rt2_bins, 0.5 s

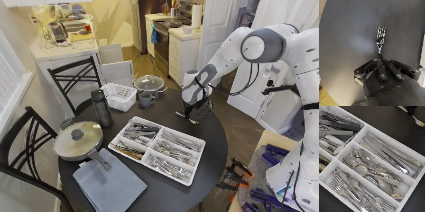R 581 -158 31, -1 2 -100, 1 100 2, 5. Camera 194 559 793, 51 -57 -64, -76 -65 -2

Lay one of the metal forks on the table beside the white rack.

0 128 128 128 128 128 128 255
